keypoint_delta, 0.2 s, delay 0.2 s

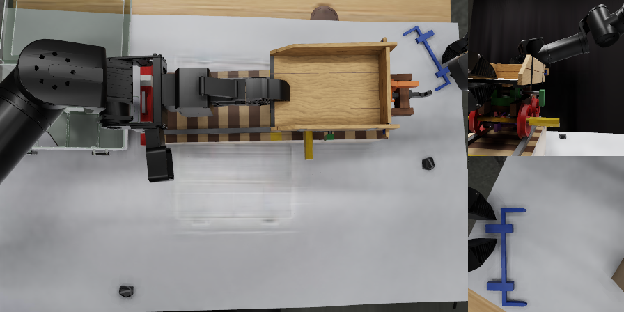R 465 682 213, 2 100 2, -50 -1 87, 22. L 117 557 127, 99 -12 1, 12 99 1, 4. Camera 699, 9 99 7, 100 -9 0

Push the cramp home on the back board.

R500504499489499519511500481 L500500500500496499501504500
